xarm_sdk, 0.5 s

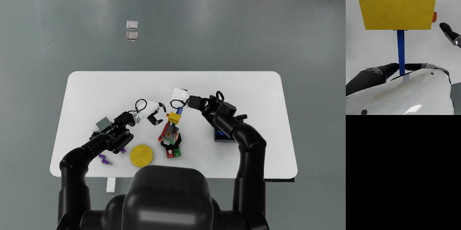R 543 -72 130, 18 -7 -98, 40 91 1, 6, tips -20 121 199, -21 156 219, -32 110 174, -53 115 167, -72 125 156. L 490 16 109, -15 -72 -68, 93 -34 16, 38, tips 30 111 190, 32 184 200, 39 126 149, 60 131 142, 82 135 135. Camera 15 -40 1221, 40 1 -92, -2 -100 -2
right.set_servo_cartesian([543.4, -72.0, 129.9, 179.6, 11.4, 156.1])
right.set_gripper_position(62)
right.move_thumb(-19.7, 120.7, 198.7)
right.move_index(-20.7, 155.9, 218.9)
right.move_middle(-31.6, 109.7, 174.1)
right.move_ring(-52.9, 115.2, 167.2)
right.move_little(-72.0, 125.0, 156.4)
left.set_servo_cartesian([490.0, 15.5, 109.4, 167.1, 46.0, 60.4])
left.set_gripper_position(381)
left.move_thumb(30.0, 111.0, 189.9)
left.move_index(32.3, 183.5, 200.1)
left.move_middle(38.7, 126.3, 148.5)
left.move_ring(60.3, 130.7, 141.8)
left.move_little(81.5, 134.5, 135.4)

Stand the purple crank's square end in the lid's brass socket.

right.set_servo_cartesian([543.4, -72.0, 129.8, 179.6, 11.3, 156.1])
right.set_gripper_position(0)
right.move_thumb(-19.6, 120.1, 199.0)
right.move_middle(-31.6, 109.7, 174.0)
right.move_ring(-52.9, 115.2, 167.1)
left.set_servo_cartesian([474.1, 40.6, 110.2, 170.6, 44.5, 63.2])
left.set_gripper_position(438)
left.move_thumb(30.0, 111.5, 189.9)
left.move_index(32.4, 182.7, 200.1)
